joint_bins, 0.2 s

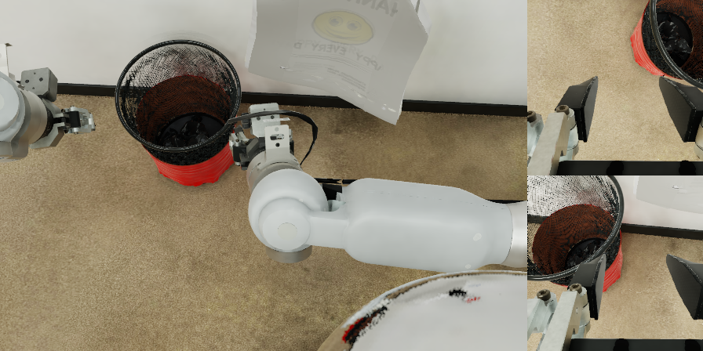R joints 4 73 -58 103 99 -6 75, 503 92 352, 69 18 -70, 16 -98 -9, 54. L joints -41 -13 81 -103 -131 35 -40, 485 387 363, 35 -3 -93, 16 -98 9, 54. Camera 115 65 1180, 34 1 -94, 4 -100 0

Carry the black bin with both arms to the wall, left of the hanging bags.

done
